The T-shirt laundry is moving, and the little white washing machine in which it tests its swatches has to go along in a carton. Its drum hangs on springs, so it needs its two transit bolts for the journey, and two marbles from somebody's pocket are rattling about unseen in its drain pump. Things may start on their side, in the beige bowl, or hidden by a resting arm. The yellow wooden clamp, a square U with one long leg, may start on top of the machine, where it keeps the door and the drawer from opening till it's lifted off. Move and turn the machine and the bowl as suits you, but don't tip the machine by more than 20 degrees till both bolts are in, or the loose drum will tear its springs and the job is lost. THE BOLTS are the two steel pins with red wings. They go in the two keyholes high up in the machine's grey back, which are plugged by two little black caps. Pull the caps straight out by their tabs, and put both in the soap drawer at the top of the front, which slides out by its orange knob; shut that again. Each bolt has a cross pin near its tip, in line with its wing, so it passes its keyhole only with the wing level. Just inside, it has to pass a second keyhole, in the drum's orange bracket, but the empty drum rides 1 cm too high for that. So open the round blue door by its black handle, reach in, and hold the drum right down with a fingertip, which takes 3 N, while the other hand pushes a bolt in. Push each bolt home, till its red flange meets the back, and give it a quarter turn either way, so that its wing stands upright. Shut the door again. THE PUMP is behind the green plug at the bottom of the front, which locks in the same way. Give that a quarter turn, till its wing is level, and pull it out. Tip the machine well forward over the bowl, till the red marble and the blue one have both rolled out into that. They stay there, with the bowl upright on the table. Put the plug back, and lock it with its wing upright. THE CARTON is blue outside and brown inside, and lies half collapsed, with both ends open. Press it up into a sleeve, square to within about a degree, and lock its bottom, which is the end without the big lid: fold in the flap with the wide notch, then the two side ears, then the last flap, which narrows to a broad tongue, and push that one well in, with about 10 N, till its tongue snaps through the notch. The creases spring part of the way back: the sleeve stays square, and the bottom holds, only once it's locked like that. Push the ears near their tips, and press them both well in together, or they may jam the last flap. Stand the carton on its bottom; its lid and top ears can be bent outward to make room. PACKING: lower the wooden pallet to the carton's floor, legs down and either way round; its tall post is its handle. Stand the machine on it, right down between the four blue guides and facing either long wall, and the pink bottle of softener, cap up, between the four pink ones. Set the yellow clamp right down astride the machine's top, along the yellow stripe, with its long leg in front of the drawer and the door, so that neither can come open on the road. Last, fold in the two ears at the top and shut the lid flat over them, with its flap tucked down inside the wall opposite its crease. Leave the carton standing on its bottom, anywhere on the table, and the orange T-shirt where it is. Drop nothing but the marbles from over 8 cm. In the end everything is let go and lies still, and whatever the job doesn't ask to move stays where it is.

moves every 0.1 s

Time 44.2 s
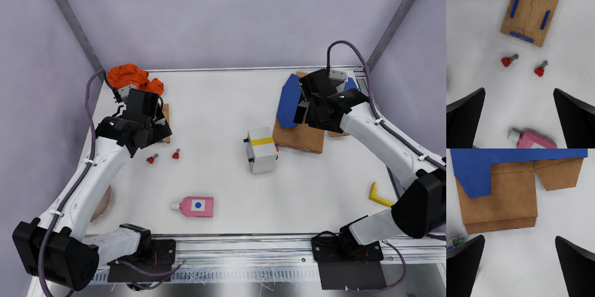C559 R569670376532574559593489464084 L440666361472571564589494545085

R485500498496495502500 L502506493496495498500
R469500496492490505500 L504513486491490495500
R470499496491490505500 L504512486491489495500
R462497495490487506500 L505513484490487494500
R460497492488486506500 L506512482490484492500
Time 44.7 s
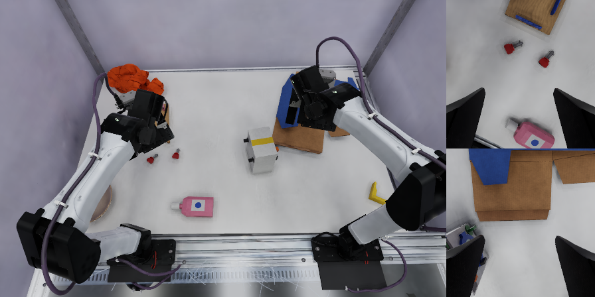C559 R561671376523580556596491474084 L441670357470579554585496553085

R467497492489488505500 L505508485493486493500
R463498491488486505500 L506512483491485492500
R462499489486485504500 L507514480490484491500
R468498490488487503500 L506511484492487492500
R463498490487485503500 L507512482491486491500
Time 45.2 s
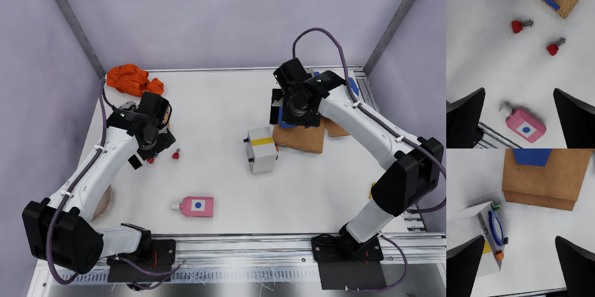C559 R547670374510588547599494490084 L443675351469586540575496567085

R462499487485484503500 L508513480490484490500
R469497489488487502500 L507511483491486491500
R464498488487485502500 L507514480490485490500
R464499484485484501500 L507516478490484489500
R470497488487487501500 L505514480491486491500
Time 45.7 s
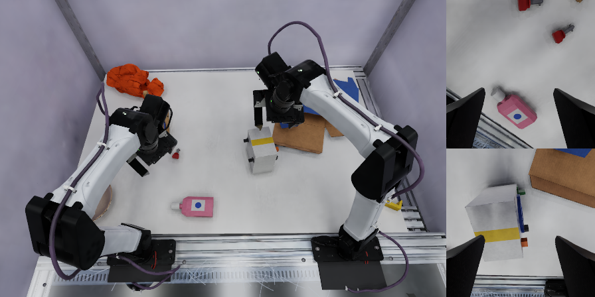C559 R533670373500593536600498507084 L446679347475592529563493577085

R474499486487488500500 L505519476489484490491
R482501481486489499500 L506521473488483488491
R488498486490492499500 L507525470487481486475
R490497491494494500500 L508525468487480484481
R497498492496497500500 L510523468488479483475
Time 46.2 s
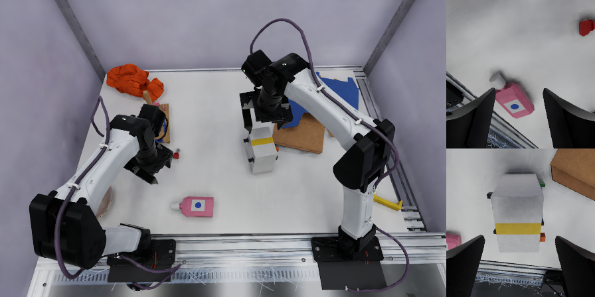C559 R526670370497597526599499516084 L448687339484598512547496588057

R499497495498498500500 L511520469490479482487
R499497496 L512518471492479482491
R499497497 L513518473494479481500
R499497497 L511512482496484486500
R499497497 L510511484497486486500
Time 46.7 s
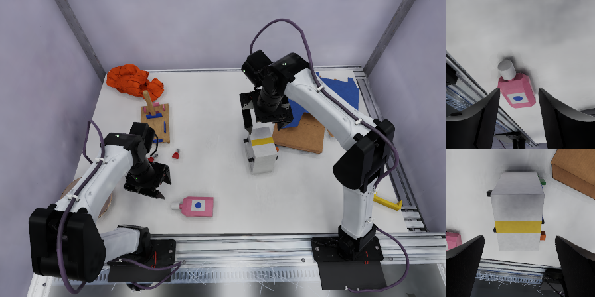C559 R526670369497597525599499517084 L450694330501600502526498597047

R499497497 L510509487497487487500
R498498498 L509512485497487487500
R499499498 L508508487497490490500
L508506489498491491500
L507505491498492492500
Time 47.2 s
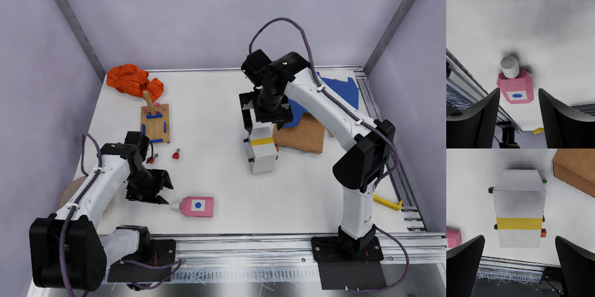C559 R526669369496597524598499518084 L452697326512599501514497599047

L506507490498492492500
L506507489497492492500
L506507489497492492500
L506506489498492492500
L505504491498493494500
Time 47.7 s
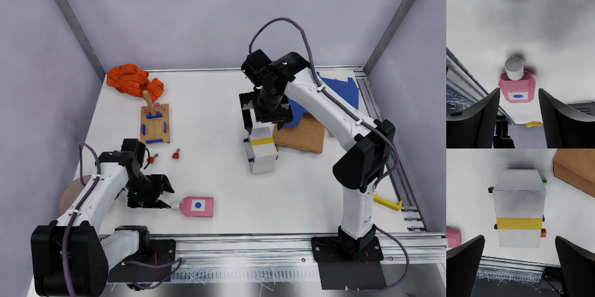C559 R526669369496597524598499518084 L453700324518598502507497600047

L505502493498495495500
L504501495498497496500
L503501495498497497500
L502502494497498497500
L502502493497498498500
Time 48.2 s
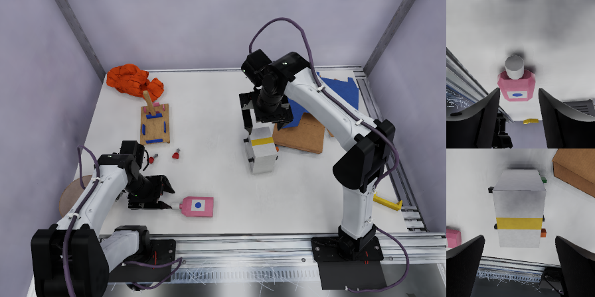C559 R526669369496597524598499518084 L454700324521598502504497600047

L502501494497498498500
L502500496
L501500498
L501500498
L500500498
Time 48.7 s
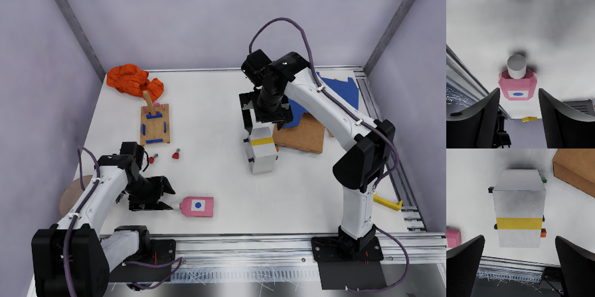C559 R526669369496597524598499518084 L454700323522597502503498600047

hold
hold
hold
hold
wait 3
R495506504502500501500 L501510509506500501500
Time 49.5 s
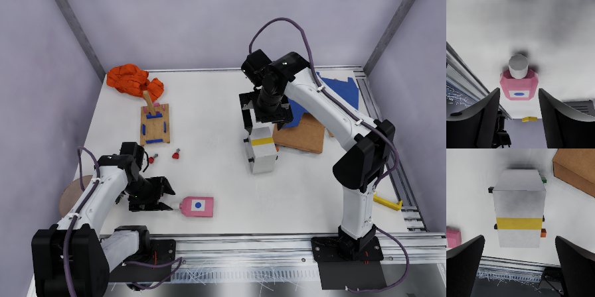C559 R526669369496597524598499518084 L454701323522597501503499600047

R491512508504500503500 L502520519511500501500
R491519507504500503500 L502528512508500501500
R493520505504500502500 L502529507504500501500
R494516505505500503500 L502520502500500501500
R494511505505500503500 L501513498498501501500
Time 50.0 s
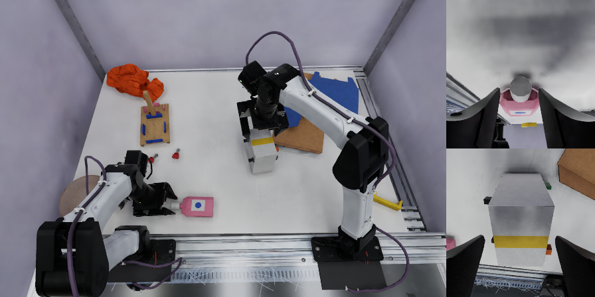C559 R525680369497597522598498518084 L455709322522597502501498600047

R496508505505501504500 L500506500
R496504504506501504500 L500503502
R497502503505501503500 L500503502
R498495503505501503500 L500503502
R498490502505501503500 L500503502
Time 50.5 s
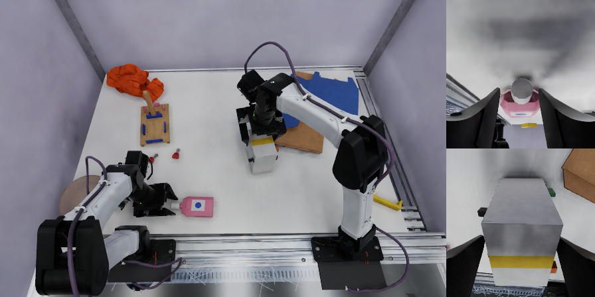C559 R525686369498597522598498518084 L455710321522597502501498600047

R500492500504501503500 L500503502
R502494497503501502500 L500503502
R503495496503501501500 L499502501
R502492497503501502500 L499501501
R502492497
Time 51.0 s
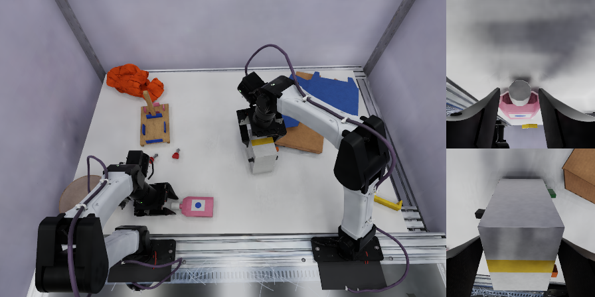C559 R525688369498597523598498519084 L455710322522598502502498600047

R502492497
R502492497
R502492497
R502492497
R501492498
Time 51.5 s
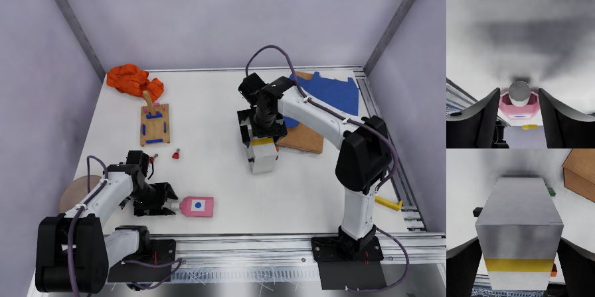C559 R526688368498597523598498519084 L455710322522598502502498600047

R500492500
R499493500
R499495500
hold
hold
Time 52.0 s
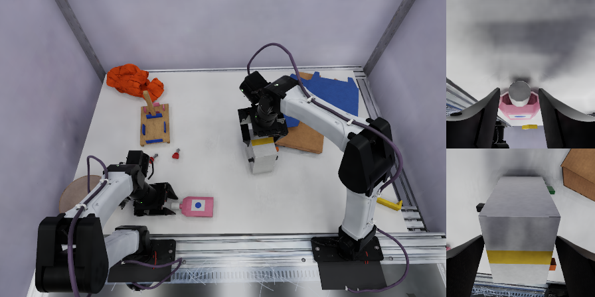C559 R525686368496597524598499518084 L455710322522598502502498600047

hold
L500500500500500500460
L500500500500500500460
L500500500500500500464
L500500500500500500476
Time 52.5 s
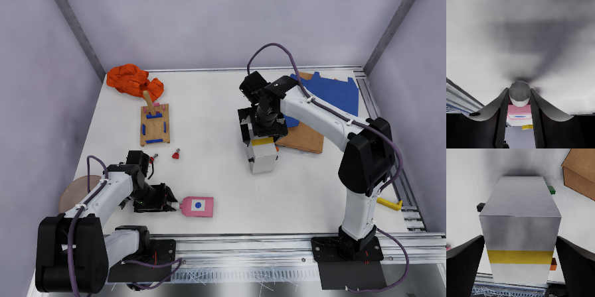C559 R525686368496597524598500518084 L455710322521598502502498600025

L500500500500500500476
L500500500500500500476
R501501501500499499492
R500501501500499499492
R500501501500499499494
hold
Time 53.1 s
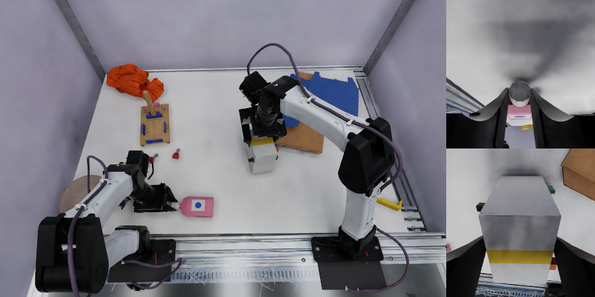C559 R526686368497597524598499518077 L455710322521598502502498600025

hold
hold
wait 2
R500502500
R500502500
R500502500
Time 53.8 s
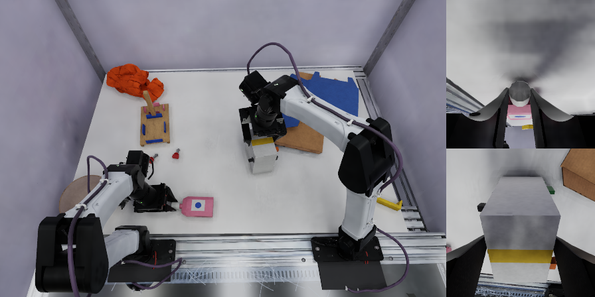C559 R525685368496597525598499518077 L455710322521598502502498600025

R500502500499500500492
R501502500500500500492
R501501500500500500494
hold
hold
hold
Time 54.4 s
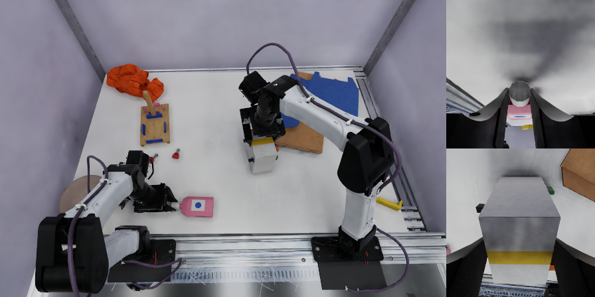C559 R525686368497597525598499518070 L455710322521598502502498600025

R500500500500500500460
R500500500500500500460
R500500500500500500460
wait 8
R500498500 L500490489495500500490
R500496500 L499479478490500500490
R500494500 L499471469485500500490
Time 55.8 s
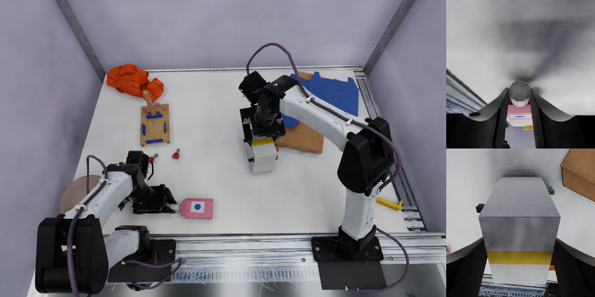C559 R525686368497597525598499518070 L454709319520598497502502600025

R496489497498499506490 L500458476489500500490
R492484494495498512490 L502450485493500499490
R492479494495499515490 L496447494498503505490
R492475494496499518490 L489448499499505510490
R491474494497499517490 L488461497499504510490
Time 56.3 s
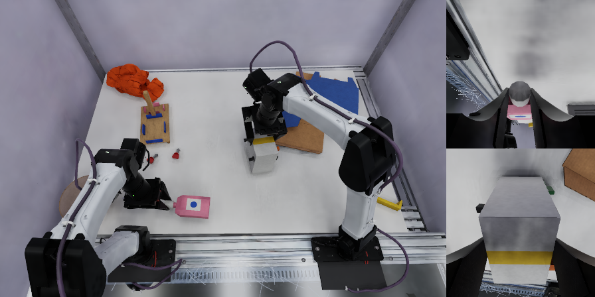C559 R526685368492597521598505518070 L452693319513599495506505600025

R492473493499502516490 L489466505501505510490
R495472495501505513490 L491469512503507509490
R499472497503508512490 L493467521506509508490
R503472496504515511490 L487467530508512511490
R506475493503520510490 L480470530508515515490
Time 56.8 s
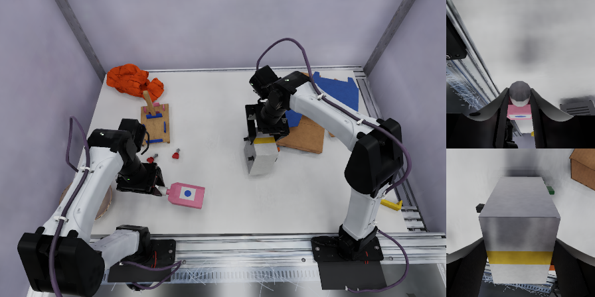C559 R526683366486597519599512512070 L449682326500600500513500599025

R503477495503518510490 L483479520505513513490
R503479495505521509490 L479483519504514515490
R505481495506525508490 L475485519503516517490
R508483492506530506490 L470484528506518519490
R509481492506532506490 L467484536509519521490
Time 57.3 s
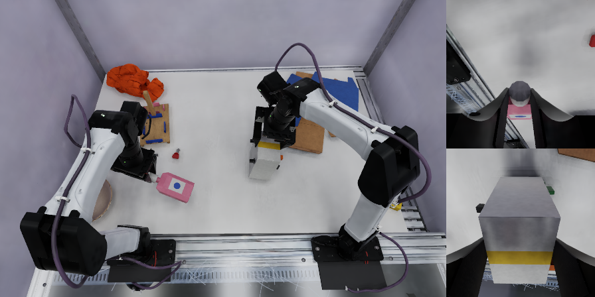C559 R530682362489597521598513489070 L441678334482598505529500596025

R504481498507525506490 L474487528508515516490
R504482498507525506490 L473487532509514516490
R504484496506526506490 L471487537511515517490
R503486496506522506490 L476488532510512514490
R505485494506524506490 L472487537512513516490
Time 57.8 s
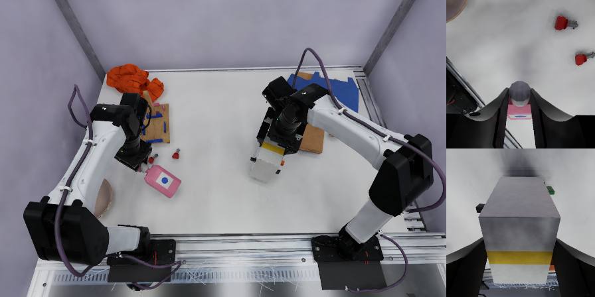C559 R534681359495597525592514464070 L434677343467593515545501589025

R506485493506525505490 L469486541514514517490
R504485495506521505490 L472486536513511515490
R506486492505523505490 L469487540514512516490
R508487490505526504490 L467488541515514518490
R508488492504522504490 L472490534512511515490
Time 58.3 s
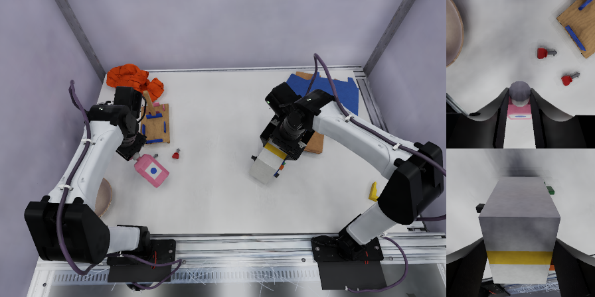C559 R536680356500596527582515444070 L426675353458585531557498582025

R510488490504524503490 L469489537514512517490
R511489490504526503490 L467484541517513518490
R509490492504522503490 L472485535516511516490
R510490489504522503490 L467479538519511518490
R511489490504523502490 L465472542522512520490
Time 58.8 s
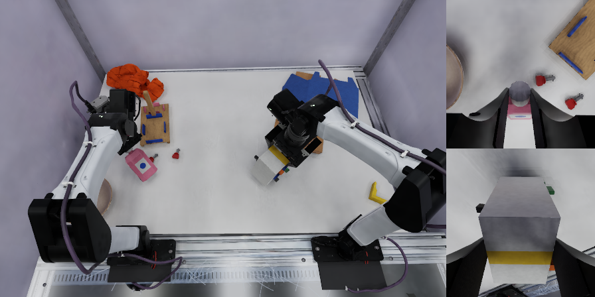C559 R539680352506596527567516428070 L418678362453576544569501573025

R512490489504526502490 L461469547526514521490
R513490488504528502490 L460467550528515521490
R513492490503523501490 L462464551531516521490
R512494491503517500490 L466460553533518520490
R511496493501511498490 L469456552534519520490
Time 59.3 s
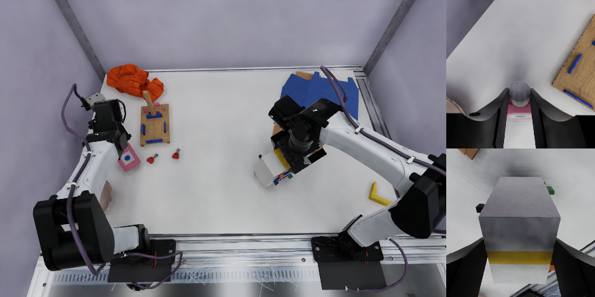C559 R542680349512596524550515415070 L406681371450559563579502561025

R509497494499507497490 L471451551536519519490
R508499495496505496490 L474452547535518518490
R506502496494504495490 L477457541533517517490
R504504499493504495490 L483462533529514515490
R501503502493504496490 L487461527527512514490
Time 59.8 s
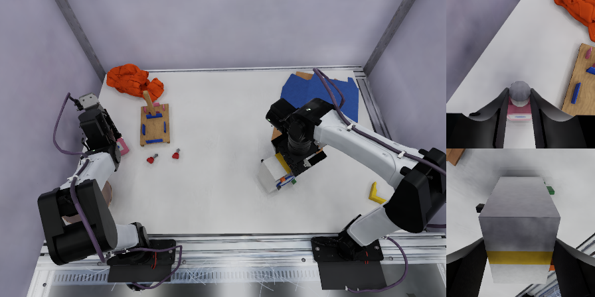C559 R544683347519597517549506413070 L397681380456538581588500548025

R500499503495503497490 L491463520522508511490
R499497502496503498490 L493467515517505509490
R500496502497503499490 L494470511513503507490
R501496500497503500490 L494472510511502506490
R501496499498503500490 L493472509511501506490
